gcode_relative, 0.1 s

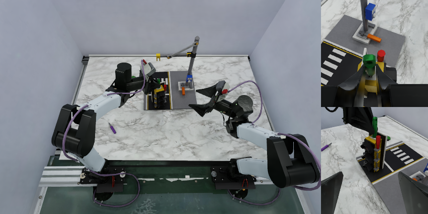R 303 -123 198, 49 87 8, 87 -49 1, 85. L 396 46 180, 42 -88 -23, -90 -44 4, 14. Camera -108 40 840, 49 -1 -87, -1 -100 0

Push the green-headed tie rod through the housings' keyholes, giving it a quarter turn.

T1 G91 G1 X0.0 Y0.0 Z0.0 A0.0 B0.0 C0.0 S86.0
T2 G91 G1 X0.0 Y0.0 Z0.0 A0.0 B0.0 C0.0 S0.0
